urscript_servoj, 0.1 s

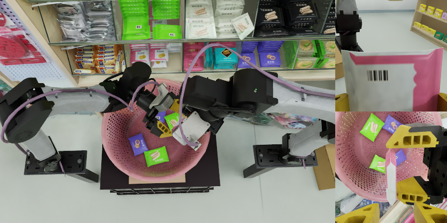R joints 81 90 100 -76 3 -62, 61 -60 278, 11 39 -92, 59 72 37, 30. L joints -59 100 53 22 66 14, 74 -24 192, -60 -78 -17, -80 58 16, 71. Camera -173 -3 979, 34 1 -94, -3 -100 -2
servoj([1.4169, 1.5682, 1.7402, -1.3310, 0.0483, -1.0779]) # right
rq_move(174) # right
servoj([-1.0369, 1.7392, 0.9167, 0.3871, 1.1513, 0.2396]) # left
rq_move(62) # left

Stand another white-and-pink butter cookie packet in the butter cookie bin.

servoj([1.4168, 1.5780, 1.6366, -1.2075, 0.0576, -1.0717]) # right
rq_move(171) # right
servoj([-1.0381, 1.7393, 0.9163, 0.3829, 1.1451, 0.2381]) # left
rq_move(69) # left
